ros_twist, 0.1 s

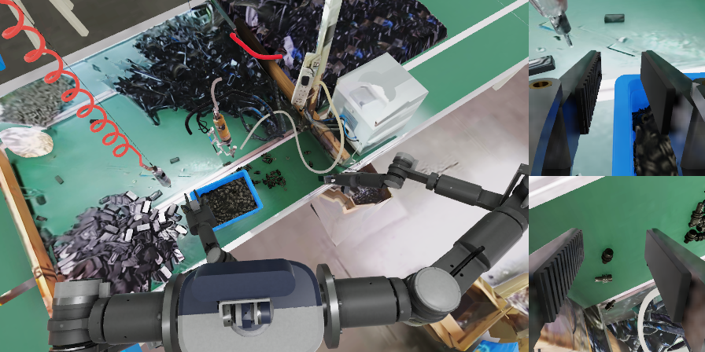R 455 -297 79, 39 42 -82, -25 90 35, 42. L 403 224 118, 77 35 -54, 37 -93 -6, 28. Camera 13 -36 1282, 36 -1 -93, -6 -100 -1

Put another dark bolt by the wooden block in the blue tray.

right_twist: {linear: {x: 0.080, y: -0.003, z: -0.049}, angular: {x: -0.18, y: -0.17, z: 0.09}}
right_gripper: {position: 0.044}
left_twist: {linear: {x: 0.000, y: 0.000, z: 0.000}, angular: {x: 0.00, y: 0.00, z: 0.00}}
left_gripper: {position: 0.030}
